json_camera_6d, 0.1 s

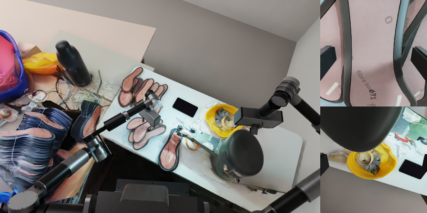R 371 90 980, -2 38 92, -99 -10 2, 82. L -78 108 1375, -9 58 81, 69 62 -37, 64. Camera 1356, 2 -39 -92
{"right": {"position": [0.371, 0.090, 0.980], "rotation": [-0.099, 0.918, -0.383, -0.995, -0.098, 0.022], "gripper": 0.082}, "left": {"position": [-0.078, 0.108, 1.375], "rotation": [0.720, -0.528, 0.451, 0.689, 0.625, -0.368], "gripper": 0.064}}

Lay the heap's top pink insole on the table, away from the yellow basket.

{"right": {"position": [0.371, 0.090, 0.980], "rotation": [-0.099, 0.918, -0.384, -0.995, -0.099, 0.021], "gripper": 0.082}, "left": {"position": [-0.078, 0.108, 1.375], "rotation": [0.720, -0.528, 0.451, 0.689, 0.625, -0.368], "gripper": 0.042}}
